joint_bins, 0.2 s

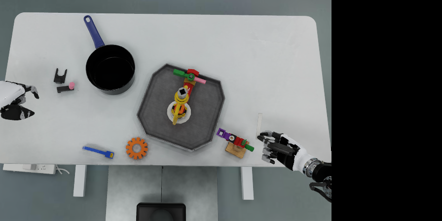R joints 31 -90 22 111 25 3 -14, 325 -281 128, 58 81 3, 50 -32 -81, 11, tips -54 121 195, -56 171 188, -64 128 153, -84 130 144, -104 131 134. L joints -34 73 -48 -76 91 -30 -26, 401 388 150, -11 -63 -77, 98 -17 0, 40, tips 39 122 193, 43 186 194, 56 131 159, 76 135 150, 96 137 141. Camera 181 -6 993, 24 0 -97, 2 -100 0

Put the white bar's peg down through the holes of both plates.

122 124 122 148 162 116 133 0 128 128 128 128 128 128 128 128 128 128 128 128 128 128 128 128 128 128 128 128 128 128 121 128 128 128 128 128 128 128 128 128 128 128 128 128 128 128
